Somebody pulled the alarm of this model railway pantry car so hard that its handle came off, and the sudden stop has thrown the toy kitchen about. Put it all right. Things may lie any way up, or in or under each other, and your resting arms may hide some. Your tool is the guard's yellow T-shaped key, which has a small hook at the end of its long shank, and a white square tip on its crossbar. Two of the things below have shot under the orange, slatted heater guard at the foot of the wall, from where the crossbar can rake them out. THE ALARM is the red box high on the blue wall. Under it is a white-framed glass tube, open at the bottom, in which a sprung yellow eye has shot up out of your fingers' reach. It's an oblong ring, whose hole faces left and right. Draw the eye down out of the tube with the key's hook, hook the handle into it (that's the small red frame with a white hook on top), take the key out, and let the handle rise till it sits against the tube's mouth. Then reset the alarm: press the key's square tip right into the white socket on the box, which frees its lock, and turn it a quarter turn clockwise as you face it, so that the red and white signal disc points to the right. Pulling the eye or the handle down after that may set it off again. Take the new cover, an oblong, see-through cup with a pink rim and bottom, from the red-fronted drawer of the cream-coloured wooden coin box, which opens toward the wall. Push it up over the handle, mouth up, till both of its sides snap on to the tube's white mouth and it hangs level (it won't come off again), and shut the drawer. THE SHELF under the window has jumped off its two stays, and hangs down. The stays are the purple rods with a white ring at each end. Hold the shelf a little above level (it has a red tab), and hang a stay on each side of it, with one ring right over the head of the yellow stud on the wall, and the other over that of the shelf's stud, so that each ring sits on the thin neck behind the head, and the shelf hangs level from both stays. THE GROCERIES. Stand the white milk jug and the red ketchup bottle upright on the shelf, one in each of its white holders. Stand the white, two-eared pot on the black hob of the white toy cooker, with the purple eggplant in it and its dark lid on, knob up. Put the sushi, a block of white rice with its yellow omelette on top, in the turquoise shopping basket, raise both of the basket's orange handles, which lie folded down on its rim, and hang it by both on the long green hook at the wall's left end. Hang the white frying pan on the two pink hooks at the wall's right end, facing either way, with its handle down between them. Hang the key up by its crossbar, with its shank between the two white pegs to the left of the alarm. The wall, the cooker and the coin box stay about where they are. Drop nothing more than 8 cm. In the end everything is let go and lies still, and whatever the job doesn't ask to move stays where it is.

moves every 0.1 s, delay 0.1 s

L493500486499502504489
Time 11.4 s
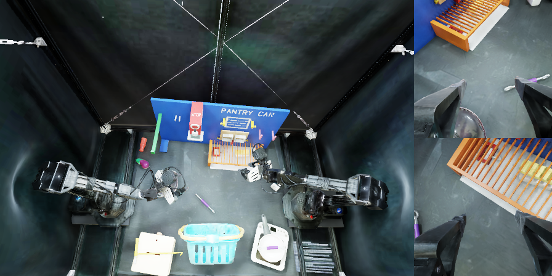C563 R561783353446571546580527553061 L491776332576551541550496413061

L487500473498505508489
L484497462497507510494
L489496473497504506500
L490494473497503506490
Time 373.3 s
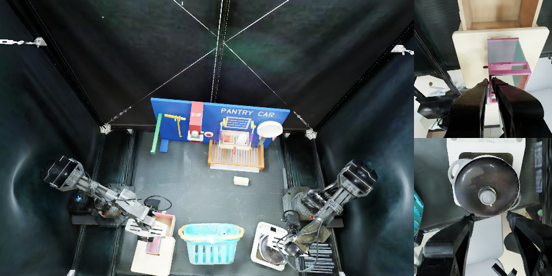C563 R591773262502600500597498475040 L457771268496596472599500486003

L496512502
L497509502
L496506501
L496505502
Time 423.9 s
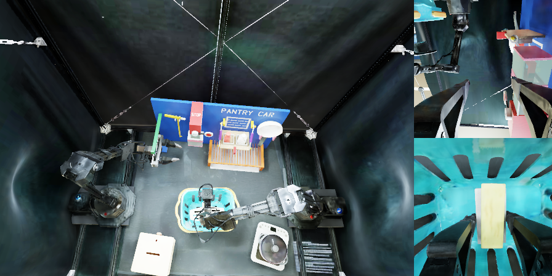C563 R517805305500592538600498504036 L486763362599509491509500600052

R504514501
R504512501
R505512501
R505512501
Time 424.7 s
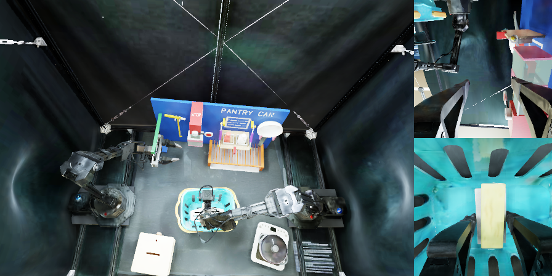C563 R517810305499593538600499504036 L486763362599509491509500600052

R504504501500499499513
R504503501500499499512
R503501501
R503500501
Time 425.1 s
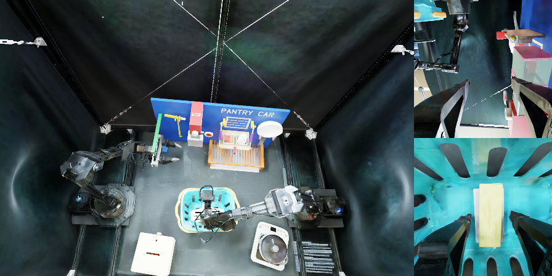C563 R518811305500593538600498505048 L486763362599509491509500600052

hold
hold
R499498500
R499498500
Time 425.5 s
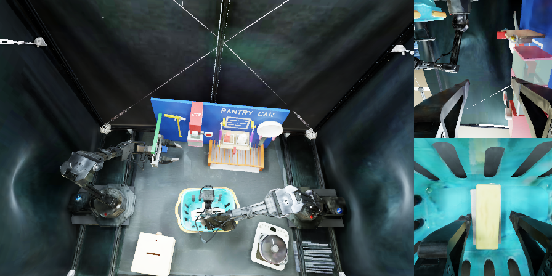C563 R519811306500593538600498505048 L486763362599509491509500600052

R499498500
R499498500
R499498501
R500498500
R500498500
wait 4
R498488500
R497475500
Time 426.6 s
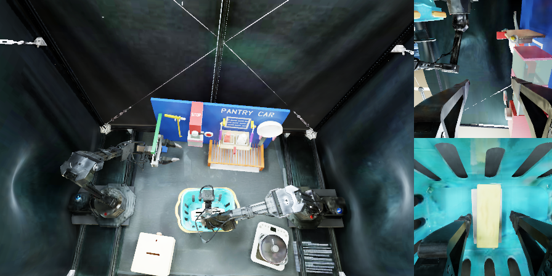C563 R519810306500593538600498506048 L486763362599509491509500600052

R496459499
R495449499
R496443499
R497443500
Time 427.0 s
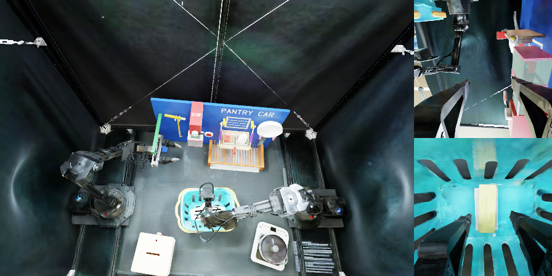C563 R518795306501592538600497506048 L486763362599509491509500600052

R500442500
R502443500499501503500
R513450499495499510505
R523457498491498516505
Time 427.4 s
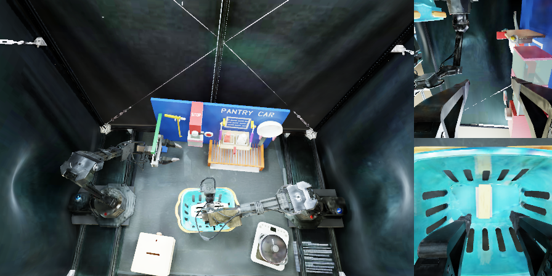C563 R519778305498593537600499506049 L486763362599509491509500600052

R530471498489497519507
R532484500489497519505
R533495501489497519506
R533501500489498519500
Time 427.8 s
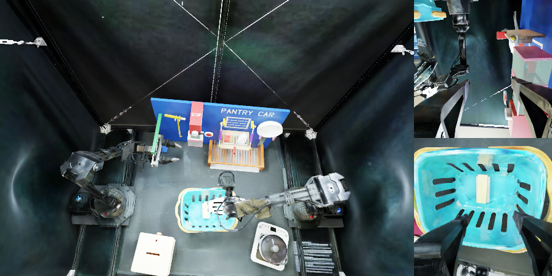C563 R532766304472593523596526510058 L486763362599509491509500600052

R532506499489498518500
R532509499489497518500
R532514499489497518500
R528516499490497516500
